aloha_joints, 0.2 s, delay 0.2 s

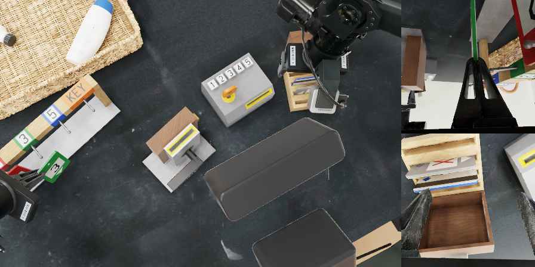R joints 20 96 -99 68 -6 -130, 334 -236 104, -1 5 -100, 53 85 4, 93. L joints 15 96 -105 63 -37 -109, 400 292 138, 24 -51 -83, 90 44 -1, 4. Camera 199 76 817, 18 -10 -98, -49 -87 0
[0.257, 1.672, -1.826, 1.102, -0.645, -1.896, 0.04, 0.350, 1.681, -1.731, 1.180, -0.099, -2.273, 0.99]

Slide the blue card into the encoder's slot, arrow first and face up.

[0.257, 1.672, -1.826, 1.102, -0.644, -1.896, 0.00, 0.237, 1.740, -1.807, 1.278, -0.026, -2.470, 1.00]
